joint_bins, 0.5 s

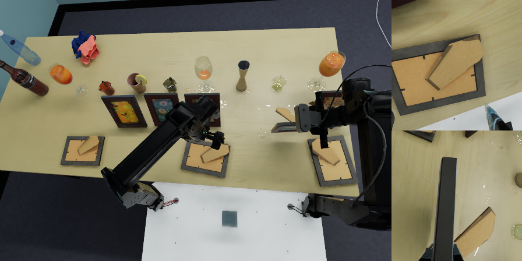R joints -4 81 86 -87 -36 -99, 260 -224 228, 14 58 -80, 98 5 21, 13. L joints -40 91 90 -81 6 -21, 219 91 168, 3 -15 -99, -33 -93 13, 78. Camera -14 11 943, 33 14 -93, 5 -99 -13

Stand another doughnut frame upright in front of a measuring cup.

127 185 173 119 127 134 0 118 133 113 141 122 182 227
